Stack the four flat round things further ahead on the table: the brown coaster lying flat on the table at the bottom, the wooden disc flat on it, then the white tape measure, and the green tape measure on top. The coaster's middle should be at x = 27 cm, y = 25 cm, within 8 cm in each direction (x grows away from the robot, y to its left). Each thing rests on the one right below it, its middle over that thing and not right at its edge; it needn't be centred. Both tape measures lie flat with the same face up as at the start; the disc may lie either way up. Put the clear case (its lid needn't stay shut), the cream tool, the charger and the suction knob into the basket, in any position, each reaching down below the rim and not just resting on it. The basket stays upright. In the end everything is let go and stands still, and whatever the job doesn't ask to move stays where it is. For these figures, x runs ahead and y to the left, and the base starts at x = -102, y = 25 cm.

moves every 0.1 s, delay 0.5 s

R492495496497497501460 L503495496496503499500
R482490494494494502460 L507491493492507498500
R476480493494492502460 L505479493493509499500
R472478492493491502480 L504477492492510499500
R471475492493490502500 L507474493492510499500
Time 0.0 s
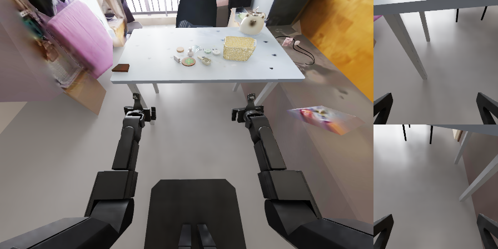C562 R574634348507555583599486501099e581608230 L439631349491553584599512503099e433608231

R471475493493490502500 L507473494492510500500
R472473495494491501500 L509472494492510500500
R471472496494491501500 L509474493492510501500
R469473495493490501500 L511475493492511501500
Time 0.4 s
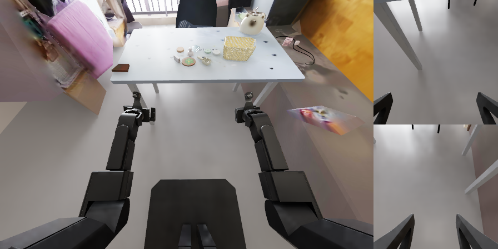C562 R568632344500565576599489509046e581608231 L441630345500565576599508493099e430607232

R468474495493490501500 L510476492491511501500
R468474495494491501500 L509476493492511502500
R465475494494491501500 L509477493492511502500
R463475493493490501500 L510478492491510503500e474482522
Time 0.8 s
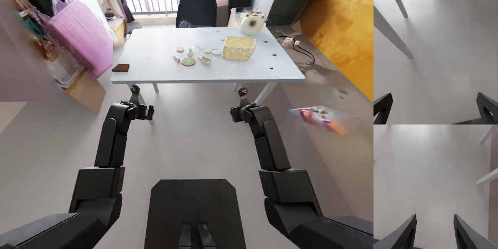C562 R558626338491577564597494522044e581608233 L444622340510577563598505479099e424605235

R464475494494489500500e518485535 L509477492492510504500e452465527
R465475495495489498500e567454560 L506478490492513508500
R477478492494488491500 L503480489492513510500
R484479492495487488500 L507480488492513509500e451432539
